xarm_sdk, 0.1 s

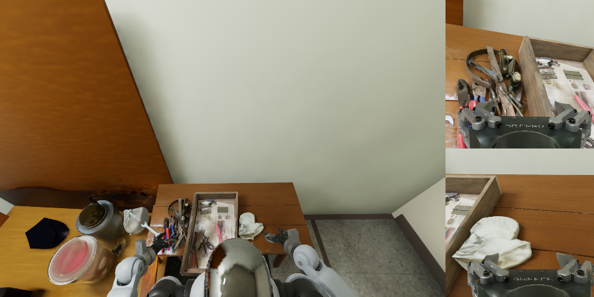R 332 -236 138, 66 24 -71, 21 -97 -13, 89. L 321 324 144, 73 -34 -60, -19 -94 29, 96. Camera -60 22 1208, 70 1 -71, -1 -100 -2
right.set_servo_cartesian([331.7, -235.7, 137.7, -169.6, -43.4, 5.1])
right.set_gripper_position(746)
left.set_servo_cartesian([320.8, 324.5, 144.0, 154.0, -48.3, 8.4])
left.set_gripper_position(803)

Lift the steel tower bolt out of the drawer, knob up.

right.set_servo_cartesian([343.9, -199.3, 145.5, -167.6, -40.2, 4.2])
right.set_gripper_position(712)
left.set_servo_cartesian([330.2, 317.8, 151.4, 147.3, -45.4, 14.3])
left.set_gripper_position(754)
